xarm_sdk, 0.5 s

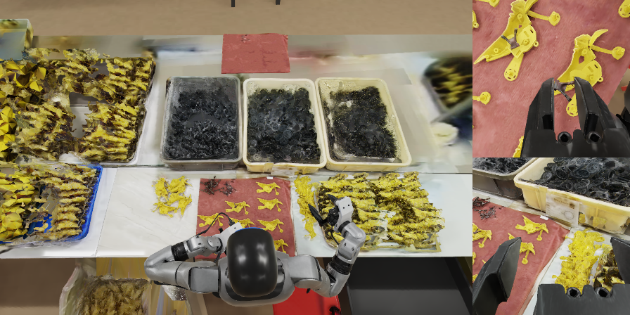R 242 -272 191, 87 40 -30, 39 -92 -8, 84. L 160 45 43, 27 -54 -80, -89 -46 1, 19. Camera -102 47 1148, 50 -3 -87, -7 -100 -1
right.set_servo_cartesian([242.3, -272.4, 190.9, -164.3, -72.0, 8.4])
right.set_gripper_position(850)
left.set_servo_cartesian([160.1, 44.7, 43.1, 179.4, -37.1, -62.4])
left.set_gripper_position(190)

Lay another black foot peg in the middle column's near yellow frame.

right.set_servo_cartesian([242.3, -272.2, 191.1, -164.3, -72.1, 8.4])
left.set_servo_cartesian([144.9, 41.2, 45.8, 179.6, -36.8, -65.0])
left.set_gripper_position(127)
